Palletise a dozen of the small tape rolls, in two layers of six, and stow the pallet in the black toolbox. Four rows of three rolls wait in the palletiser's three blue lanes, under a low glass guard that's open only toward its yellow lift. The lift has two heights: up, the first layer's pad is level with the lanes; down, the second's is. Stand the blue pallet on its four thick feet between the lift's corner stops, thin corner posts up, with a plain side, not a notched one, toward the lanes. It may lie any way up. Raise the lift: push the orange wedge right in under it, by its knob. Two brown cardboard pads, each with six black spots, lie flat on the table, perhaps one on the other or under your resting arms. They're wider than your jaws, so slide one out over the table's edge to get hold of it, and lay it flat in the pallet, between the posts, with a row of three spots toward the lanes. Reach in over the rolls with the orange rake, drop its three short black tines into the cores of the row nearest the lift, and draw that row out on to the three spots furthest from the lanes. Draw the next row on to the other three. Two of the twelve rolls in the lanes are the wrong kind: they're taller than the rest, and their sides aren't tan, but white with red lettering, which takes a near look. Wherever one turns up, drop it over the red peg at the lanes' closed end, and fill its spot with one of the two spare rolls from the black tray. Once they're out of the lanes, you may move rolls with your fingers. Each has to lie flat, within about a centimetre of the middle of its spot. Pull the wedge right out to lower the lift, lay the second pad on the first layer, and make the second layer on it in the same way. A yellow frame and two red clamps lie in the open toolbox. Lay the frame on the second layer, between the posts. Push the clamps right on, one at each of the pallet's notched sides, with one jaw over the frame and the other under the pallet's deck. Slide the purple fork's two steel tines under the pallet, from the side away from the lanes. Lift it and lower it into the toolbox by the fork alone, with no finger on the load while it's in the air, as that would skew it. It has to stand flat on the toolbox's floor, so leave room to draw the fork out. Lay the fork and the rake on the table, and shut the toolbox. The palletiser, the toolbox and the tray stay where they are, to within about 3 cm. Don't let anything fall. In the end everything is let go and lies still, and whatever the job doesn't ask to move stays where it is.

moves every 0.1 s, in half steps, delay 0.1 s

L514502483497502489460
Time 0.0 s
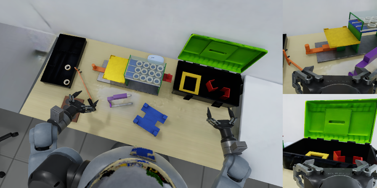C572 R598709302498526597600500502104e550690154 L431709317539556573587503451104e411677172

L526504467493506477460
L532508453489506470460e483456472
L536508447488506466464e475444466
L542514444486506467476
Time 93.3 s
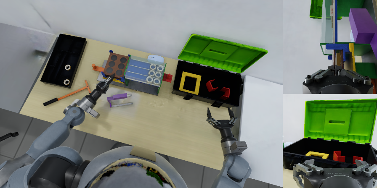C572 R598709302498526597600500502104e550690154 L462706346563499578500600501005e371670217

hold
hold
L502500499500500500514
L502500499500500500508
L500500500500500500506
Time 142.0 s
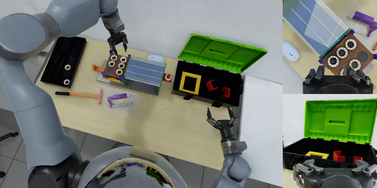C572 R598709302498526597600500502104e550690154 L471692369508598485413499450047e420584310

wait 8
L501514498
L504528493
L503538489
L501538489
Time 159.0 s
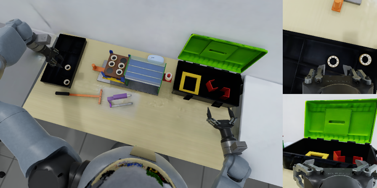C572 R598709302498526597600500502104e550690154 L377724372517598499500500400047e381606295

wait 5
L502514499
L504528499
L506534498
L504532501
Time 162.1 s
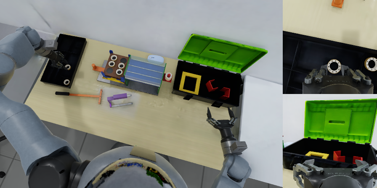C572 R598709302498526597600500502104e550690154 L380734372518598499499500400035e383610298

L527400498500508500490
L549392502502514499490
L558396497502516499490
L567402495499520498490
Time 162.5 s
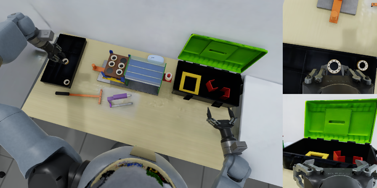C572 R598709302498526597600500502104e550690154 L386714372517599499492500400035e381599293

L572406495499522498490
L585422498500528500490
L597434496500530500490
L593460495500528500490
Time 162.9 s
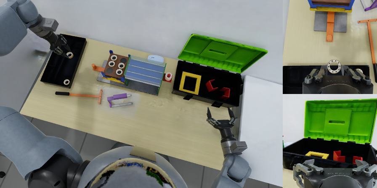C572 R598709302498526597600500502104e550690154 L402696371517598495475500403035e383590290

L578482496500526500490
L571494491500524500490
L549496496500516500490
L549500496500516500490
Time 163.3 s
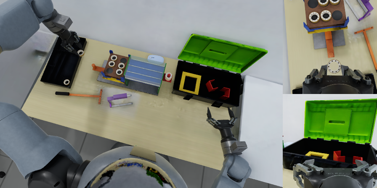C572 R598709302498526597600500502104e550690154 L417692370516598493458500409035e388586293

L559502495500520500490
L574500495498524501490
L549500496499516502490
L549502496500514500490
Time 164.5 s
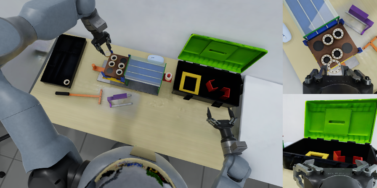C572 R598709302498526597600500502104e550690154 L454692368511598487426500433035e409581304

L560500499500520500490
L566500497500520500490
L548500498500514500490
L529514500500510500490
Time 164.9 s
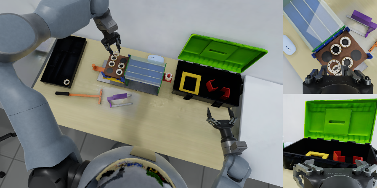C572 R598709302498526597600500502104e550690154 L466692368510598486418500443035e416582307

L519524501500508500490
L514528498
L513520500501504502490
L511516501
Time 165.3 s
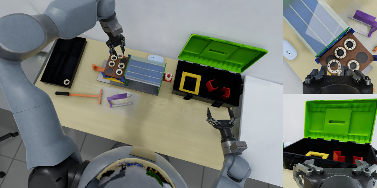C572 R598709302498526597600500502104e550690154 L470696368509598485415500447035e420583309

L511512501
L506512500500502500490
L506510500
L506510500500504500490
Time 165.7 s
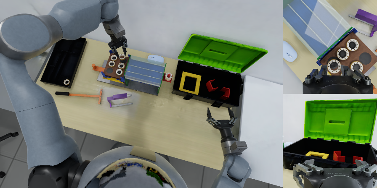C572 R598709302498526597600500502104e550690154 L472698368509599485414500449035e422585310

L507510502
L504508501
hold
Le494508502
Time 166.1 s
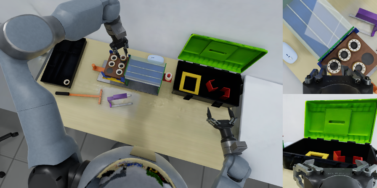C572 R598709302498526597600500502104e550690154 L473700368509599485413500450035e423586311

Le494508502
hold
hold
hold
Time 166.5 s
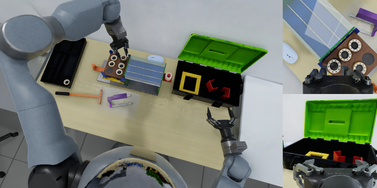C572 R598709302498526597600500502104e550690154 L473700368509599485413500450035e422586311

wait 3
L500502500
L501506498
L501510498
L502512499
L500514500
L501512502
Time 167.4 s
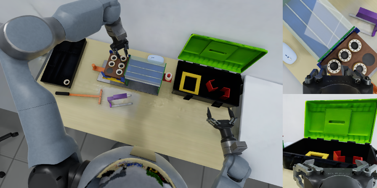C572 R598709302498526597600500502104e550690154 L473702367508599485413500450035e422587311

L501512502
L501510502
L500506500e495510504
Le494508502
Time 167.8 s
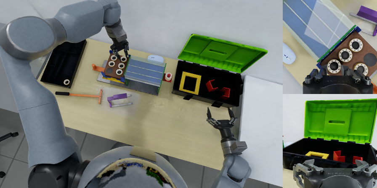C572 R598709302498526597600500502104e550690154 L473704367508599485413500450035e422588312

hold
hold
hold
L500500500500500500514
L500500500500500500510
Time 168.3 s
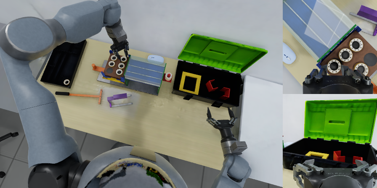C572 R598709302498526597600500502104e550690154 L473704367508599485413500450036e421589312

L500500500500500500508
hold
hold
hold
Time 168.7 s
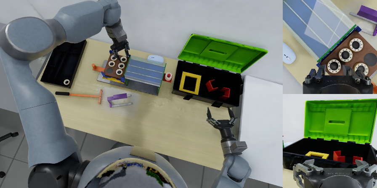C572 R598709302498526597600500502104e550690154 L473704367508599485413500450044e421588312

hold
L496454507
L491410513
L472414517502486506500
L447446505500474513500
L455478497497482511500
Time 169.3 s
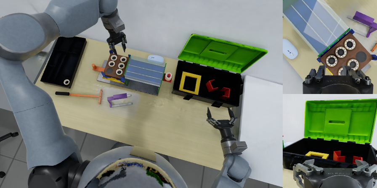C572 R598709302498526597600500502104e550690154 L468691368506599485417496445044e420584309

L454490493497482511500
L440498487498472513500
L451498490498478509500e500476485
L452500487496480507500e502476487
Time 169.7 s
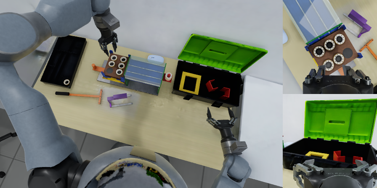C572 R598709302498526597600500502104e550690154 L457690366500599483428488431044e417581307

L442500486497474511500
L446502487498478509500
L447506484497478505500
L440508482495470506500
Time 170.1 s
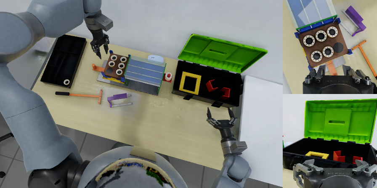C572 R598709302498526597600500502104e550690154 L447690364497598480441483421044e415578304

L447508484497476505500e492488488
L452510485497476505500e495486489
L442512482497470505500
L452512487497476503500
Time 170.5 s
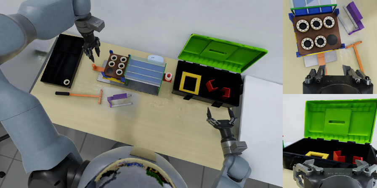C572 R598709302498526597600500502104e550690154 L436693360498597477459478411044e411577302

L454514487499476502500
L447520484499466504500
L459516487497476503500e492496494
L466514489499478502500e496496495
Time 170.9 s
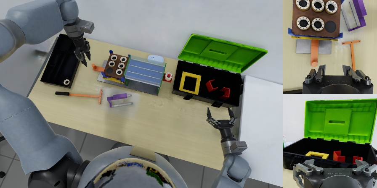C572 R598709302498526597600500502104e550690154 L425697356500597475479476405044e405578300

L453520491502468506500
L441530484502460506500
L450530486502462506500
L452528487504462505500
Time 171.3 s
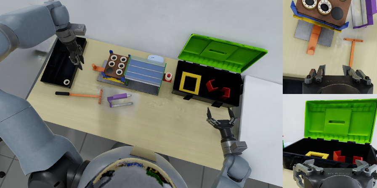C572 R598709302498526597600500502104e550690154 L416702354503597476503476403044e401578298

L453528489506462505500
L452530487506462505500
L455530488507462504500
L455530488509464503500
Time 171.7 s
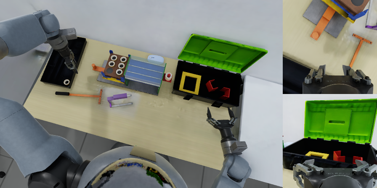C572 R598709302498526597600500502104e550690154 L406708352505598481531480407044e394580294

L455528490511464503500
L455528490511464501500
L455528488513464500500
L453528489515464500500e468498464
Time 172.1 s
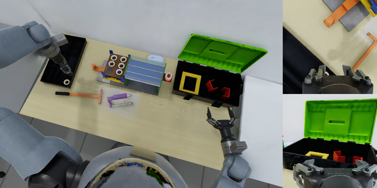C572 R598709302498526597600500502104e550690154 L396714350507599491556488418044e384583287

L452528487514464498500e478494467
L448524488513468500500
L459522489512472498500
L471516492511478497500
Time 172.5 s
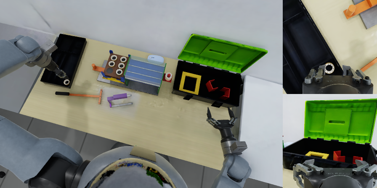C572 R598709302498526597600500502104e550690154 L386720348508600503575496434044e377584279

L484508496506490498500e516478506
L487506498504492499500e531470520
L477506499505490503500
L476512490504488501500
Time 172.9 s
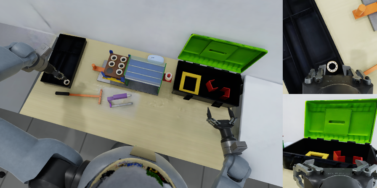C572 R598709302498526597600500502104e550690154 L382722347509599509581498441044e377582278

L487506498506492498500e507490502
L489504499504492499500e516486510
L485504498502494501500
L487506498504494499500
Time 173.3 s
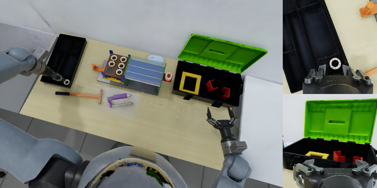C572 R598709302498526597600500502104e550690154 L380724347509599513584499446044e377581277

L489504499504494499500
L491502498502494499500e508492506
L496500501e511490509
L494500500
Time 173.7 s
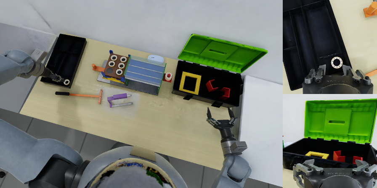C572 R598709302498526597600500502104e550690154 L378725346510598515587499450044e377581277

hold
hold
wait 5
L500500500501500502474
L500500500501500502474
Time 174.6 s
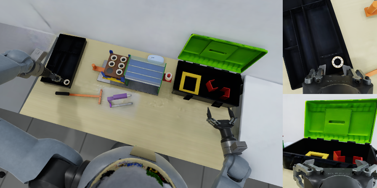C572 R598709302498526597600500502104e550690154 L377725346509598515587500450041e378581277

L502500499500500500482
L502500499500500500495
hold
hold
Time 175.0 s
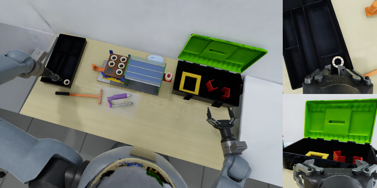C572 R598709302498526597600500502104e550690154 L377725346509599515587500450019e378581278

hold
L501514502
L502528506
L502536506
L502532506
L501526504
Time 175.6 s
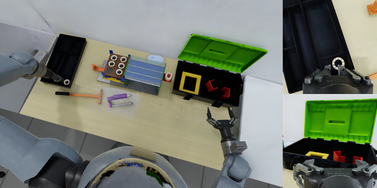C572 R598709302498526597600500502104e550690154 L378730347509599515587500450019e377584280

L501522504
L501518504
L499514504
L499512502
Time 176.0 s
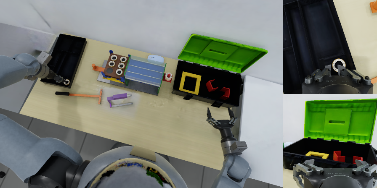C572 R598709302498526597600500502104e550690154 L378734348509599515587500450019e377588281

L501512502e505506511
L501514502e506506513
L501512504
L499506504
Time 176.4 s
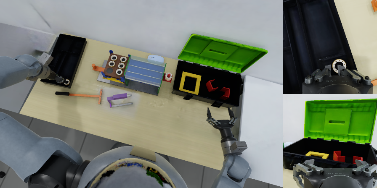C572 R598709302498526597600500502104e550690154 L378737348509599515587500450019e377589283

hold
hold
hold
hold
L500500500499500498482
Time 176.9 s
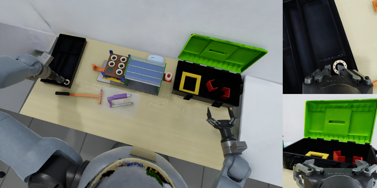C572 R598709302498526597600500502104e550690154 L378737348508599515587500450019e377590284

L499500498499500498482
L500500500500500500490
hold
hold
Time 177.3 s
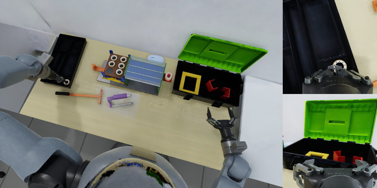C572 R598709302498526597600500502104e550690154 L378737348509598515587499450006e377588283

hold
L511456495
L521412492500502500496
L557406489504508501496
L584426475504510501496
L589450471499512498496
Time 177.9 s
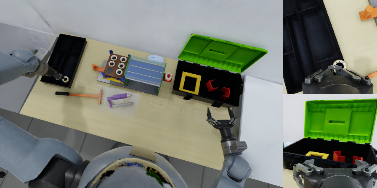C572 R598709302498526597600500502104e550690154 L385722347508598516585502448006e380578278

L576460482501512498496
L566464491503512497496
L548476492501510498496
L548476500501512498496e523476501
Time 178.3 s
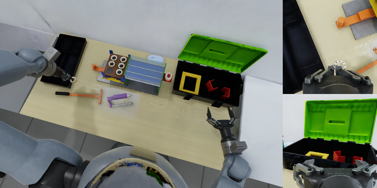C572 R598709302498526597600500502104e550690154 L399715343511598516581501441006e384570274

L559470503503516495496e528474502
L568466505505518494496
L546478501503512497496
L548474507503514495496
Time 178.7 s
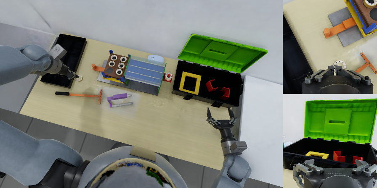C572 R598709302498526597600500502104e550690154 L410709344515597517574500433006e388565274

L557470510503518495496
L566464518505520494496
L547476511503516495496
L546476513503514495496
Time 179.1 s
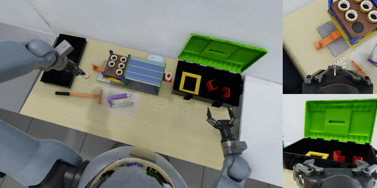C572 R598709302498526597600500502104e550690154 L422704345521596516566499424006e390563274

L553472518503516495496
L561464523505520494496
L540476515503514497496
L554464521498512499496
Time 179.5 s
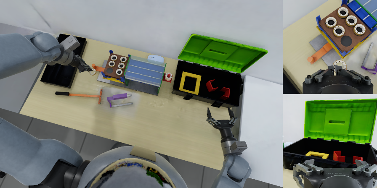C572 R598709302498526597600500502104e550690154 L433698348526595516556498417006e394562276

L579446528494514500496
L578454531493506512496
L559480516490494524496
L535496504493496517496
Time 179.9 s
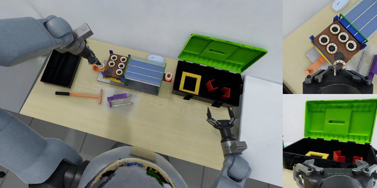C572 R598709302498526597600500502104e550690154 L446690352522597509553496415006e404558281

L514516506500502506496e565486520
L504534505e557494523
L502534499501504504496
L502528499
